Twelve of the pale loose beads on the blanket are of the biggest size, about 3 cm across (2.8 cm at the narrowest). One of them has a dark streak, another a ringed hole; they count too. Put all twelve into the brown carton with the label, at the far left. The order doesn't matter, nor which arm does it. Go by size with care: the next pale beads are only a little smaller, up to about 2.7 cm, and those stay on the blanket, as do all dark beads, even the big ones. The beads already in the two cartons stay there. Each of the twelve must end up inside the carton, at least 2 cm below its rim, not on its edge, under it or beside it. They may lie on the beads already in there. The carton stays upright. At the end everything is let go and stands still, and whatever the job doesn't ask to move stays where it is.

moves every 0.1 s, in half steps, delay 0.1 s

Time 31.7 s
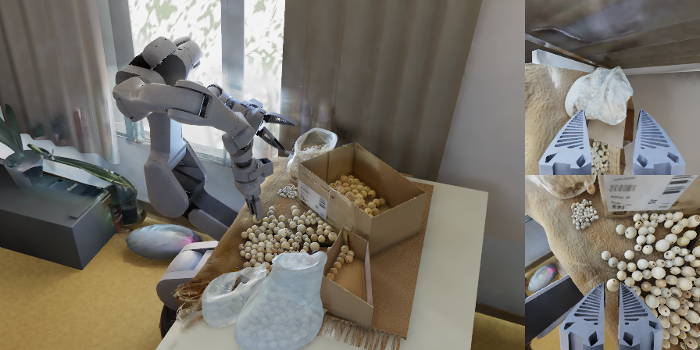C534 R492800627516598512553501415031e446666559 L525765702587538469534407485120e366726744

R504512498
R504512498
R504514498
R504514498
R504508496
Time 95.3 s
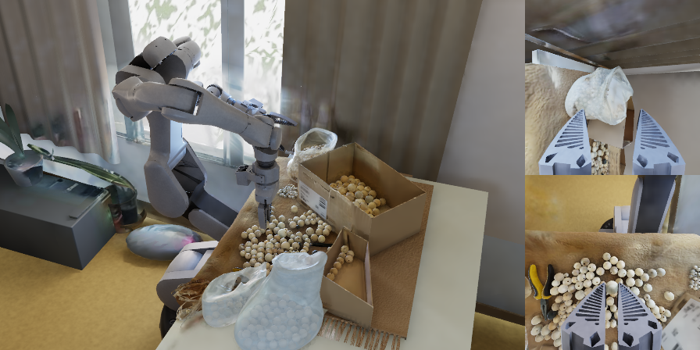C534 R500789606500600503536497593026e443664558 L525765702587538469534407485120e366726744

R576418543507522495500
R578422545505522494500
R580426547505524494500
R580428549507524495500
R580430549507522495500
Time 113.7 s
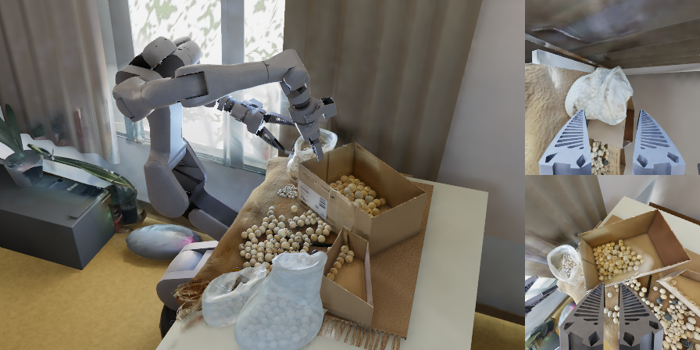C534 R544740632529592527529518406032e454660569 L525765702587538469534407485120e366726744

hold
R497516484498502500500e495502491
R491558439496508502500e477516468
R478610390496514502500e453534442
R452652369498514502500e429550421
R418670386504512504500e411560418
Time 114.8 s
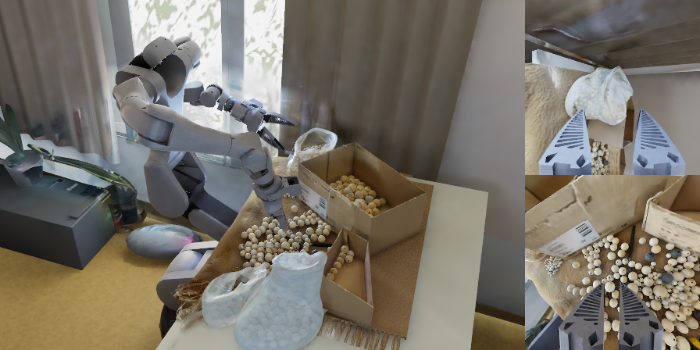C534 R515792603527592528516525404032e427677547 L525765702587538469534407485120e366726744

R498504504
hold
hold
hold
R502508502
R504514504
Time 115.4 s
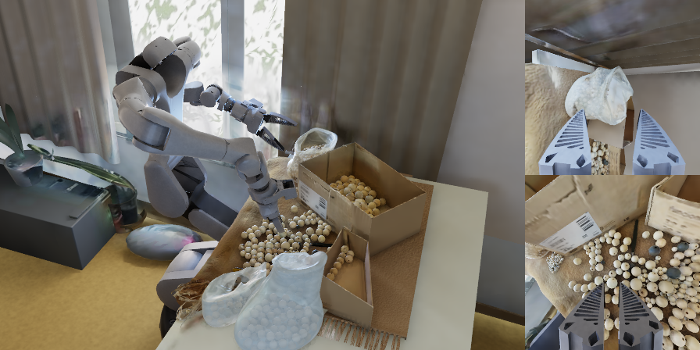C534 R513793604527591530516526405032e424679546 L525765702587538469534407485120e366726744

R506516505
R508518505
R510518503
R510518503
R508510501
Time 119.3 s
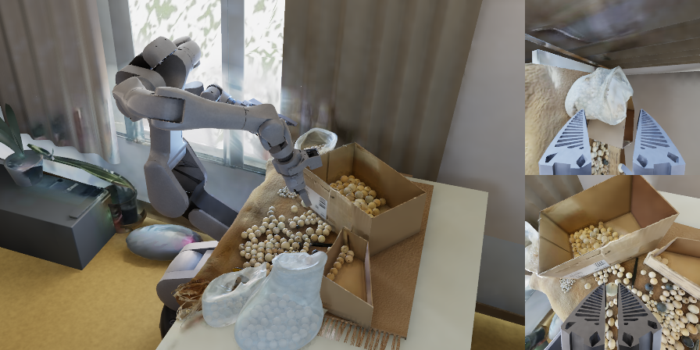C534 R537768609534590527523520405026e438667554 L525765702587538469534407485120e366726744

R582432530499496494500
R582436530497496494500
R581438532497494494500
R576444531498496496500
R572450527496496496500
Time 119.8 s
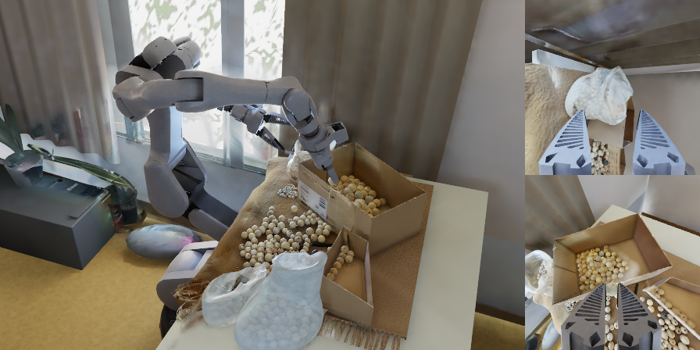C534 R558751616539588527528516406026e452662566 L525765702587538469534407485120e366726744

R539474516
R509496509
hold
hold
hold
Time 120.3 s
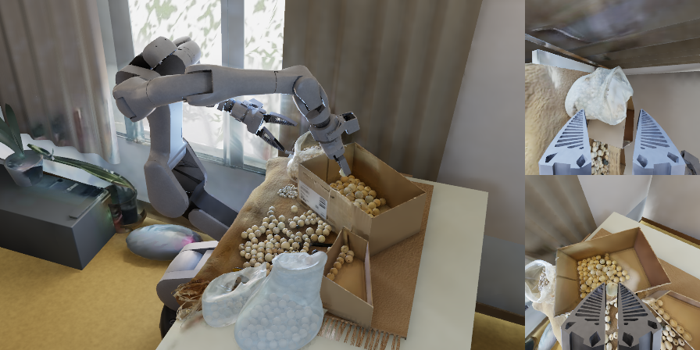C534 R566746618540588526530514406026e459662574 L525765702587538469534407485120e366726744

hold
R512510501500500498500e508510505
R545540508497496494500e528538521
R586578526493494487500e552576545
R602618547491492485500e564610566
R596646569493490487500e561634584
R577658585497490490500e546644595
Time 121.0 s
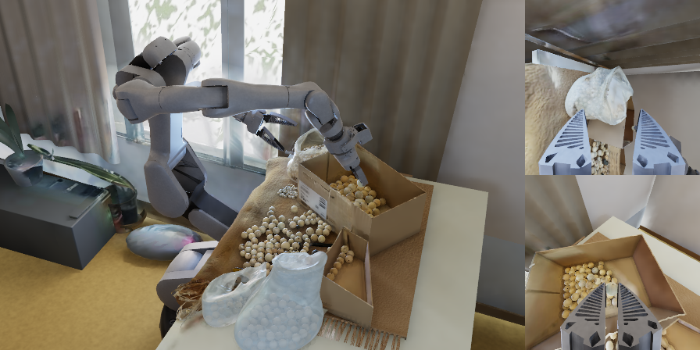C534 R581758621546586523535506406026e466674580 L525765702587538469534407485120e366726744

R548656591499490492500e526634591
R521634580501492494500e509608575
R505586559e502570548
R498540526e500530524
R499512506
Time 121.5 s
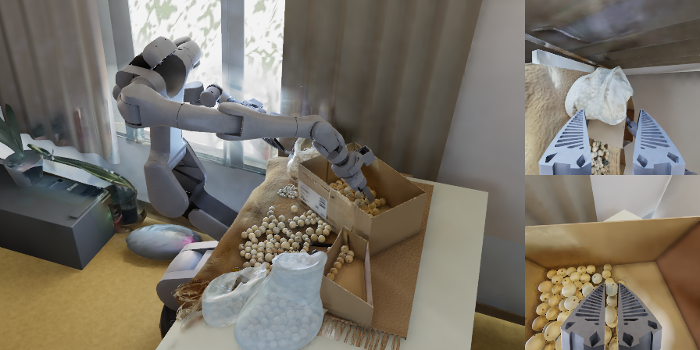C534 R593790639551582524541501409026e473702600 L525765702587538469534407485120e366726744

hold
hold
hold
hold
R500498502500500500514
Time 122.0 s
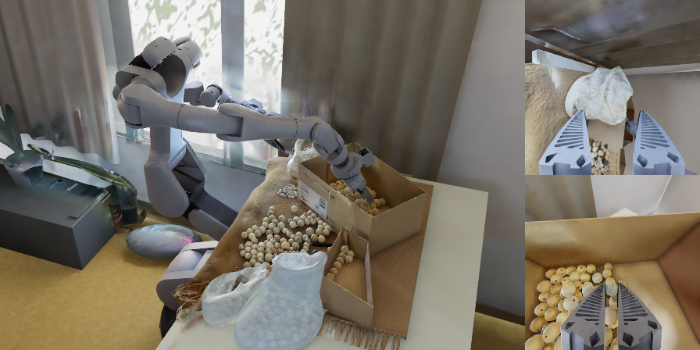C534 R593791639551582524541501409026e473703600 L525765702587538469534407485120e366726744

R500500502500500500505
hold
hold
hold
hold
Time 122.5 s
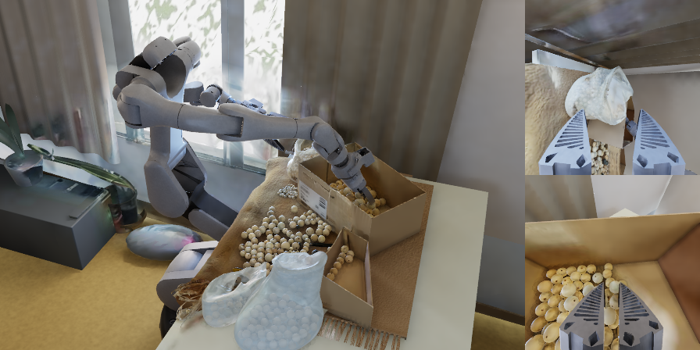C534 R593791639551582524541501409031e472703599 L525765702587538469534407485120e366726744

hold
R488482495
R479464488
R466438477502506504500
R455422468499512506500
R449414461497516508500
R447416459499516508500
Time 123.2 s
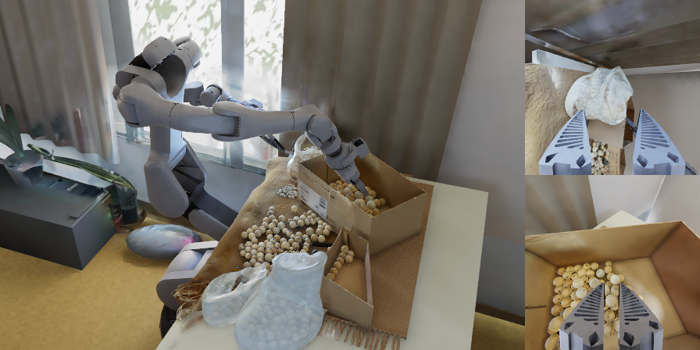C534 R585779636550584521536502407031e470695588 L525765702587538469534407485120e366726744

R447416459499516508500
R446416457497516508500
R446416459497516508500
R446416459497516508500
R447414459497516508500
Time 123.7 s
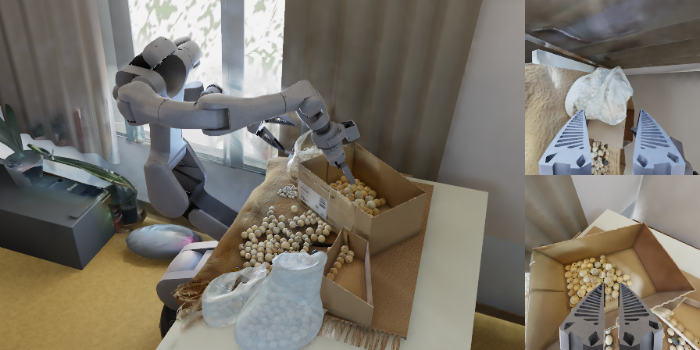C534 R571760626545588513521503402031e465683577 L525765702587538469534407485120e366726744

R447412459499516506500
R451420461497516506500
R455428462497516506500
R478454478500508502500e479444492
R497482490e488464499
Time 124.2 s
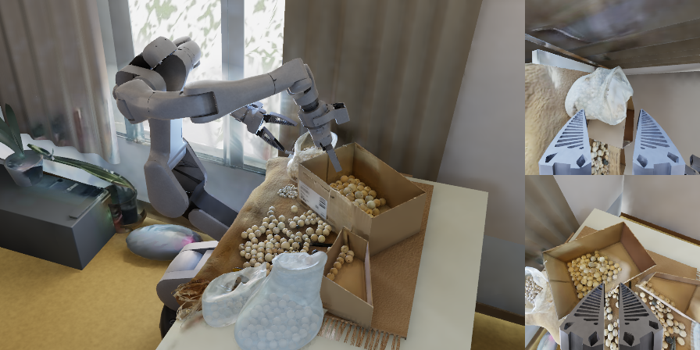C534 R558742617541591506508503400031e459671571 L525765702587538469534407485120e366726744

R504486502
R500496504
hold
hold
hold
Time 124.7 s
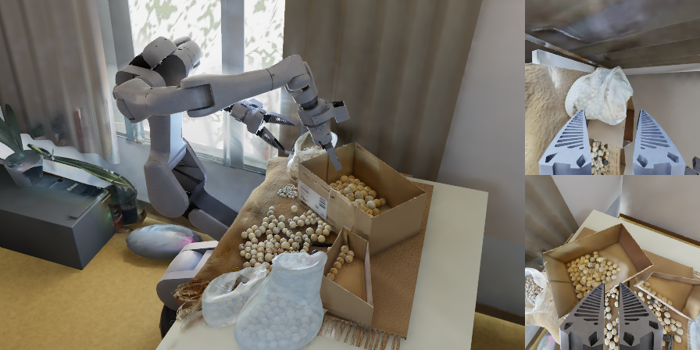C534 R558740617541591505508502400031e458667570 L525765702587538469534407485120e366726744

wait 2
R497512494498502502500e498498500
R484546474496508504500e489500487
R466588453493516505500e474504472
R442624432495522508500e462506458
R415644424497524510500e450506451
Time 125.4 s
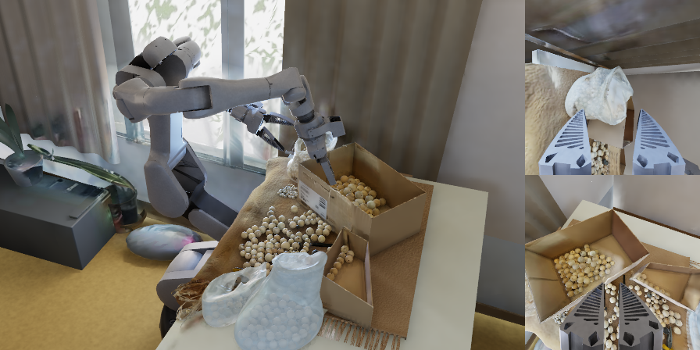C534 R552755609538593499499499400031e454667566 L525765702587538469534407485120e366726744

R390646426497526512500e446506451
R377636435499526512500e446506457
R374616448503526510500e447506461
R394584468503522508500e455504470
R435546486502512504500e473502484
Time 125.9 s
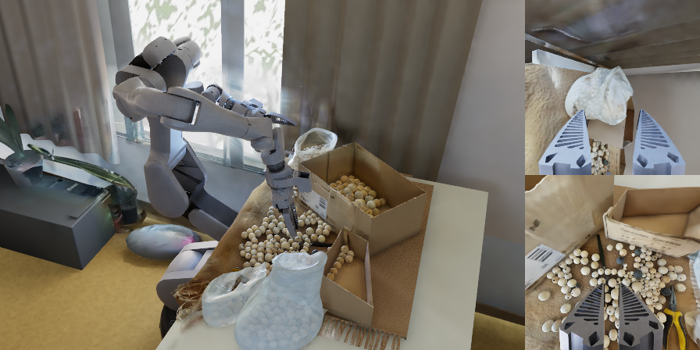C534 R522791591525596491476497403031e441669555 L525765702587538469534407485120e366726744

R476516496e489500493
hold
R504498500
R504498500
R502498500
R504504498
R506512499
R506514497
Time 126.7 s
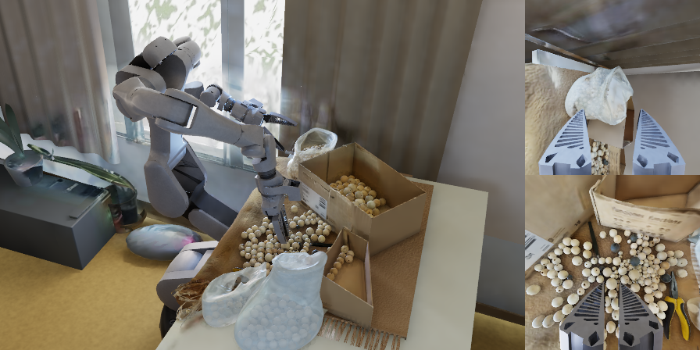C534 R516795590523597491473497404031e438669553 L525765702587538469534407485120e366726744

R504512498
R504512498
R504512498
R502512498
R502512498
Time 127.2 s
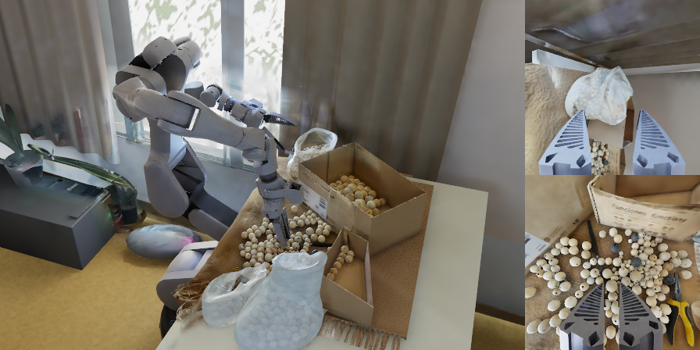C534 R517798590523597491473497404031e440671554 L525765702587538469534407485120e366726744

R504510498e508496505
R504510496e507496507
R504510496
R502510496
R500512498
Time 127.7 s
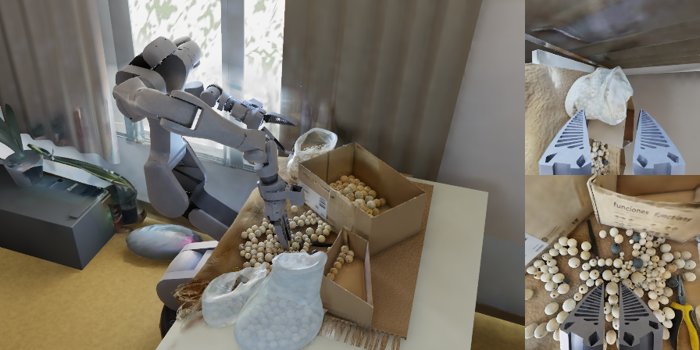C534 R518800590524597491473497404031e441671555 L525765702587538469534407485120e366726744

R500514496
R500514496
R500514496
R500510496
R500506496
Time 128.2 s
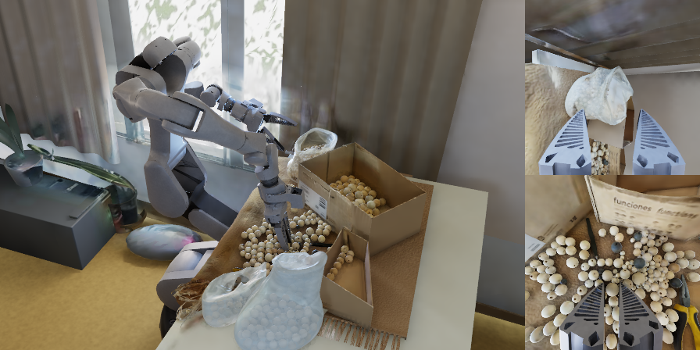C534 R518802590524597491473497404031e442672555 L525765702587538469534407485120e366726744

R500504496
R498504498
R498504498
R498504498
hold
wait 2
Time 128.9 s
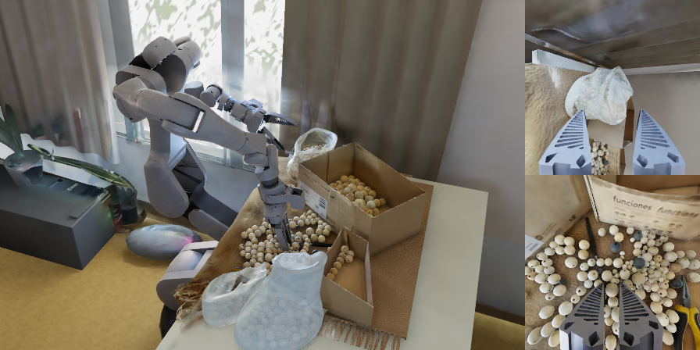C534 R518803590523597491473497404031e442673555 L525765702587538469534407485120e366726744

hold
R500500500500500500495
R500500500500500500495
R500500500500500500494
R500500500500500500494
R500500500500500500495
R500500500500500500495
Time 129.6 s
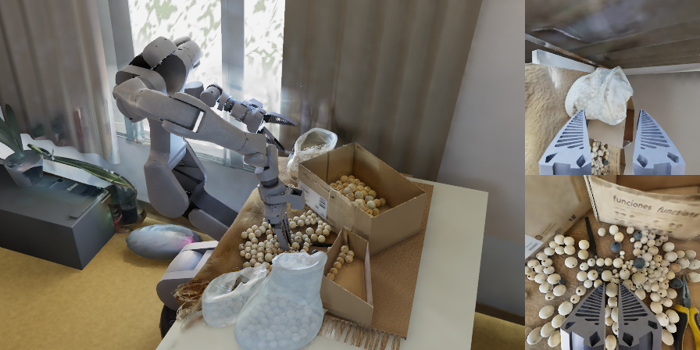C534 R518803590523597491473497404026e442672555 L525765702587538469534407485120e366726744

R496474502500500500507
R490450503
R496422522500490498500
R509406537500478498500
R531404555500470496500
